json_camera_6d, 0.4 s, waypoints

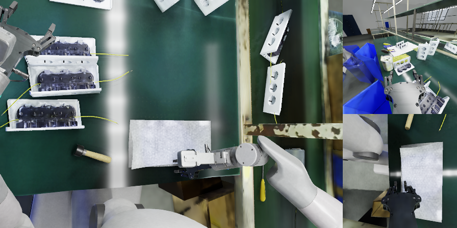R 24 165 893, -74 23 63, -11 -97 23, 25. L -283 -191 570, 29 -86 43, 82 45 35, 70. Camera 851, 41 -4 -91
{"right": {"position": [0.024, 0.165, 0.893], "rotation": [-0.667, -0.100, -0.738, -0.109, -0.967, 0.230], "gripper": 0.025}, "left": {"position": [-0.283, -0.191, 0.570], "rotation": [0.494, -0.246, -0.834, 0.819, 0.453, 0.352], "gripper": 0.070}}

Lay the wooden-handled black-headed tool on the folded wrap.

{"right": {"position": [0.041, 0.161, 0.856], "rotation": [-0.667, -0.098, -0.739, -0.105, -0.969, 0.224], "gripper": 0.046}, "left": {"position": [-0.283, -0.191, 0.570], "rotation": [0.494, -0.246, -0.834, 0.819, 0.453, 0.352], "gripper": 0.070}}
